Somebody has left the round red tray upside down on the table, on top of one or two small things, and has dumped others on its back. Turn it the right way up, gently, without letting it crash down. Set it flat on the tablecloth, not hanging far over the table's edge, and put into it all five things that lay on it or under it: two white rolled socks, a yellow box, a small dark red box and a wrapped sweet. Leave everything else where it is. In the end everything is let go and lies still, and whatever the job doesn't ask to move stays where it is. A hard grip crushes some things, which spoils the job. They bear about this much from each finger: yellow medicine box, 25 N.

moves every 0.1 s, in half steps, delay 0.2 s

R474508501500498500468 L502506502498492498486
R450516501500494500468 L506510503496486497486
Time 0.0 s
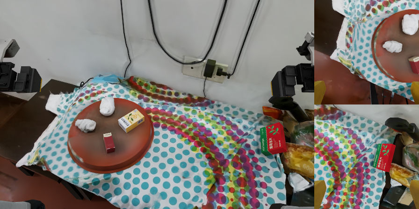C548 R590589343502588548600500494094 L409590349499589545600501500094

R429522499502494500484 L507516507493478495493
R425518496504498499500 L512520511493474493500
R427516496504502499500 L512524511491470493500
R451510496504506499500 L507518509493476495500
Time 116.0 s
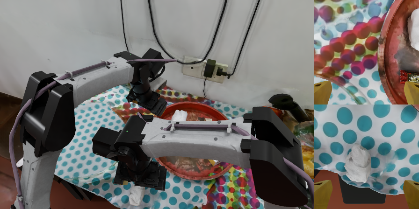C548 R490647308501600502599499483079 L492643378512596525583504444080

R479508493500508500500 L497462506507498489500
R479512493500508500500 L497466506507498489500
R479514493500506500500 L495468505505498491500
R481514494 L495464505505498491500
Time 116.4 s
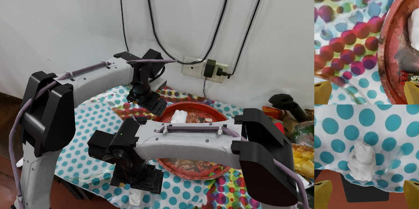C548 R488649306502600499598498479079 L492643378512596525583504444080

R481512496 L497460506505498491500
R483508496 L497460506505498491500
R487508496 L497460506507498491500
R489506495 L497460506507498491500
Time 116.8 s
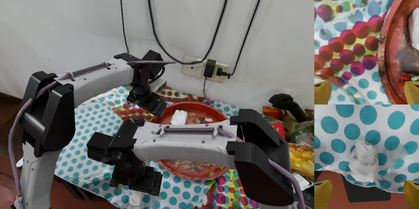C548 R487650306502600499597498477079 L492644378512596525582504444080

R490506497 L497464506505498491500
R490506497 L499474504503498494500
R490506497 L500490502
R490504499
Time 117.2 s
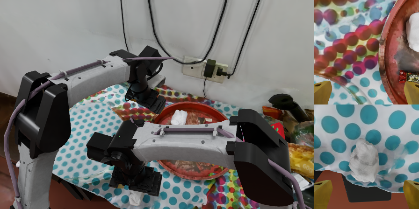C548 R487651306502600498597498477080 L491640378514595527583503444080

R490498501
R491494505
R495496505
R499498504
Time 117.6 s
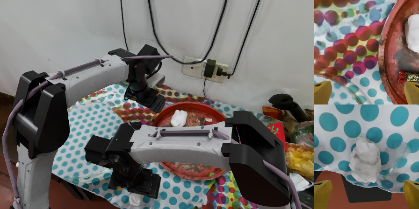C548 R486652305502600498597497477080 L491639378515595527583502444080

hold
hold
hold
hold
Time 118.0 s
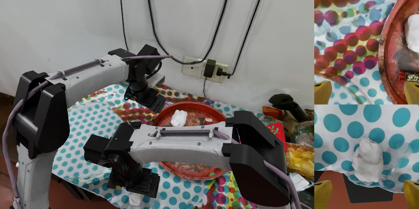C548 R485651305502600499597498476080 L491639378515595527583502444080

hold
R501516496500498500500
R501530494500494500500
R505544491500492498500
R521556489497492490500
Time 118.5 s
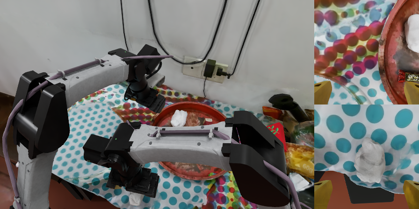C548 R484651306500600500597500477080 L491639378515595527583502444080

R525554491497494490500
R523540491497494490500
R521532493497494492500
R519532493497494494500
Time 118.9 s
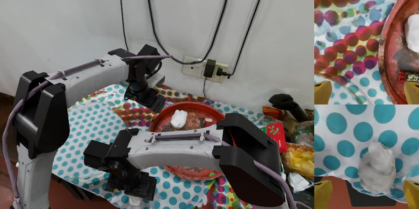C548 R483657305499600501598501478080 L491639378515595527583502445080

R521534493497496494500
R523532491497496492500
R523530491497496492500
R521530493497496492500
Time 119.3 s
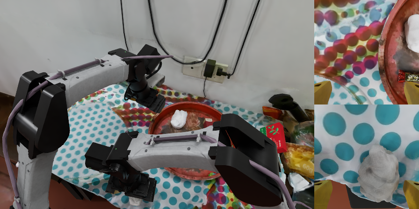C548 R483660305499600501598501479080 L491639378515595527583502445080

R523530491497496492500
R523528491497496492500
R523522493497496492500
R521518493497496492500
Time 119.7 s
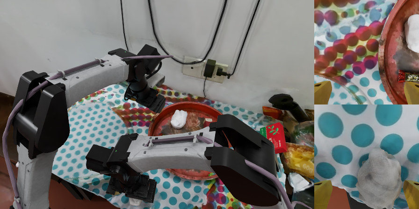C548 R483662305499600501598501479080 L491639378515595527583502445080

R521516493497496492500
R519516493497496494500
R519516493497496494500
R517512494499496494500
R510506497
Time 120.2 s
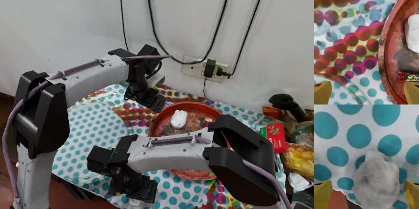C548 R484663305501600500598499479080 L491639378515595527583502445080

R504502497
R504502497
hold
hold
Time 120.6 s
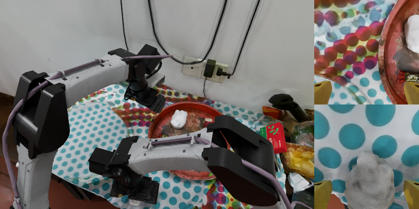C548 R485664304502600500598498480080 L491639378515595527583502445080

R500500500500502500495
R500500500500502500495
R500500500500502500492
R500500500500500500492
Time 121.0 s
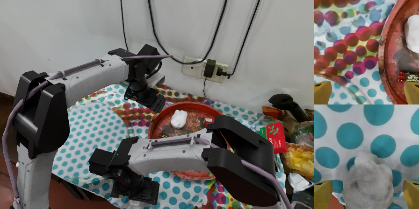C548 R485665304502600500598498481077 L491639378515595527583502445080

R500500500500500500492
R500500500500500500492
R500500500500500500492
R500500500500500500492
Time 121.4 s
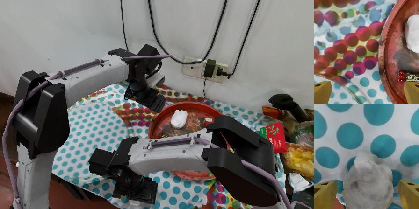C548 R485665304502600500598498481066 L491639378515595527583502445080

R500500500500500500492
R500500500500500500492
R500500500500500500492
R500500500500500500492
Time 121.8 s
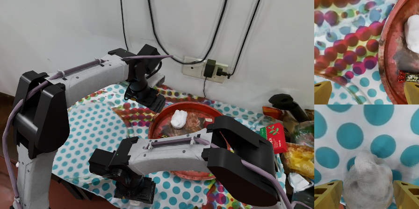C548 R485665304502600500598498481054 L491639378515595527583502445080

R500500500500500500492
R500500500500500500492
R500500500500500500492
R500500500500500500492
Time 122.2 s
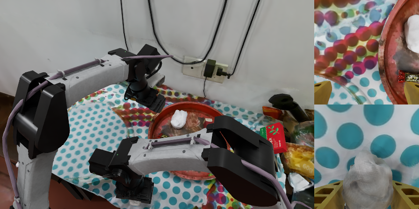C548 R485665304502600500598498481043 L491639378515595527583502445080

R500500500500500500492
R500500500500500500495
R500500500500500500495
R500500500500500500506
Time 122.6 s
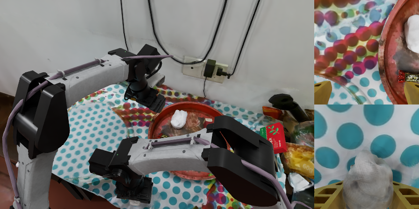C548 R485665304502600500598498481040 L491639378515595527583502445080

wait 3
R500474500
R500450500
R506408511
R498368527504502514500
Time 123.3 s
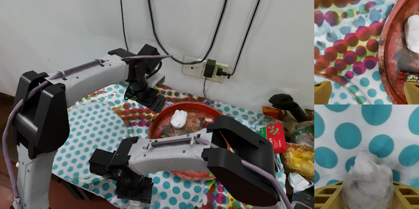C548 R487664304505600499598495481040 L491639378515595527583502445080

R508370545505502520500
R520390560507504523500
R537416568506504517500
R530444546504500512500
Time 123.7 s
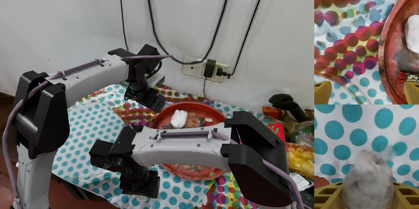C548 R492652305508600498598492481040 L491639378515595527583502445080

R544462543503498508500
R556470545501498506500
R570468555503500508500
R571470561503500510500
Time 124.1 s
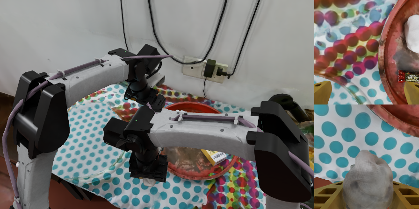C548 R498646313505600499598494479040 L491639378515595527583502445080

R570474557503498510500
R568482557503498508500
R564494556505498507500
R564502556505498509500
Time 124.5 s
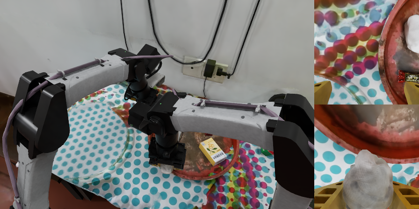C548 R511645321506600497597494476040 L491639378515595527583502445080

R566506554505496507500
R554522545505496507500
R537532535505496507500
R525534523505496505500
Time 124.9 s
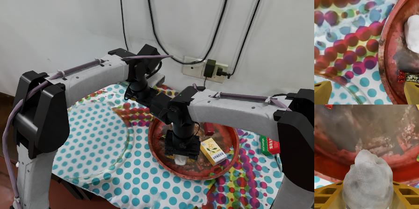C548 R522650329505600497597494475040 L491639378515595527583502445080

R516516516505498505500
R510516511
R506518511
R506522511
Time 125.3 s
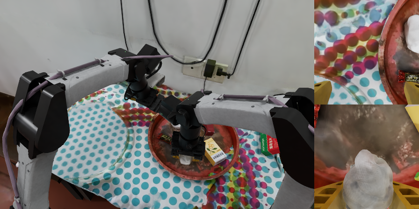C548 R526656332503600498597497477040 L491639378515595527583502445080

R507522509
R507520509
R507516509
R505514509
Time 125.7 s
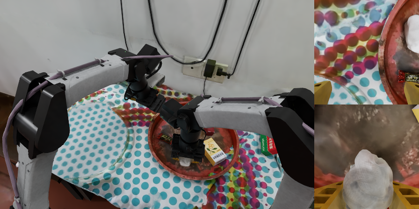C548 R526660332502600499597498477040 L491639378515595527583502445080

R505512509
R505510509
R503510510
R505506509
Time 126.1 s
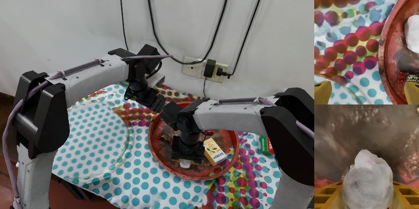C548 R526663332502600499597498477040 L491639378515595527583502445080

R505502509
R503498510
R503498510
R503498510
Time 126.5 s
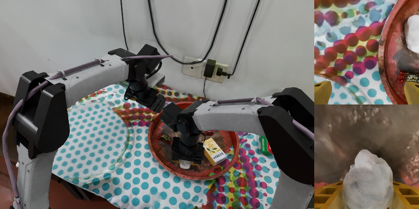C548 R526664332502600499597497477040 L491639378515595527583502445080

R503498510
R503498508
R501498506
hold
hold
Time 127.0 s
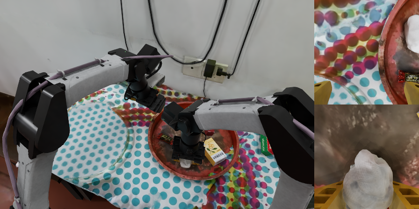C548 R527664333502600499597498476040 L491639378515595527583502445080

hold
hold
R498494500500500500540
R498492500500500500540
R498472500500500500522
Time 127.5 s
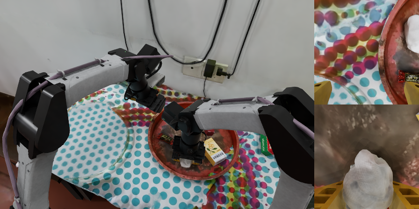C548 R527664333502600499597498476048 L491639378515595527583502445080

R498452502
R497410504
R489372512509500509500
R502358498512500513500
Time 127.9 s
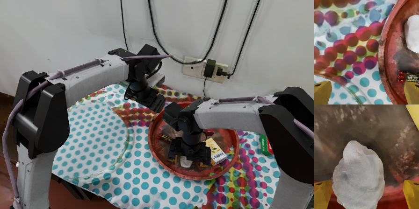C548 R529662331506600495597493477079 L491639378515595527583502445080

R514364482512500513500
R528400466509500509500
R526430466509500509500
R524454467507500507500
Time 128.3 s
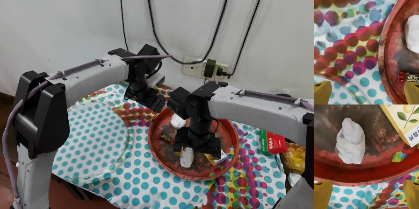C548 R532643327505600496597495477079 L491639378515595527583502445080

R527472462
R524482467
R520484471
R519486473
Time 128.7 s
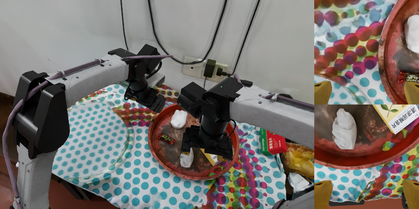C548 R536636323501600500597499476079 L491639378515595527583502445080

R517486476
R515486478
R513488480
R513488480
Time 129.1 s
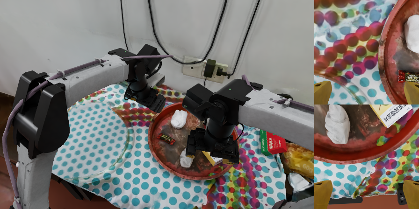C548 R538634320501600500597499477079 L491639378515595527583502445080

R513488480
R510490483
R506494487
R505496489
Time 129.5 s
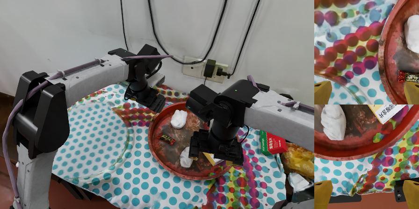C548 R540633318501600500597499477079 L491639378515595527583502445080

R505496489
R505494491
R505496491
R503496494
R501498494
